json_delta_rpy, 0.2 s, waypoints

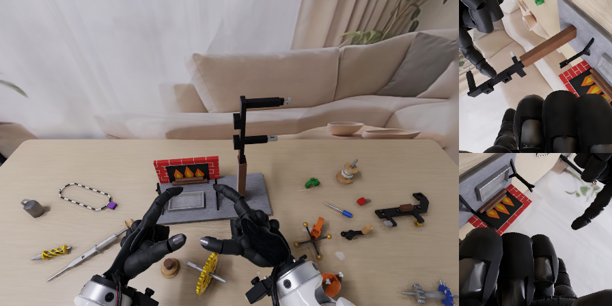R 382 27 190, 12 99 2, -99 12 7, 87, tips -59 -96 199, -38 -217 210, -4 -123 119, -5 -129 104, 21 -117 96. L 380 73 193, 26 -95 17, 95 23 -20, 94, tips -69 97 197, -43 217 202, -4 127 108, 4 136 94, 15 128 80. Camera 161 -10 622, 70 1 -72, 0 -100 -1

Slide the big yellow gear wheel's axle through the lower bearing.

{"right": {"position": {"x": -9.0, "y": -7.3, "z": -18.7}, "rotation": {"roll": -0.9, "pitch": 4.0, "yaw": -1.9}, "grip": 0.54, "thumb": {"thumb_x": 22.7, "thumb_y": -15.4, "thumb_z": 5.4}, "index": {"index_x": 24.1, "index_y": 21.5, "index_z": 2.3}}}
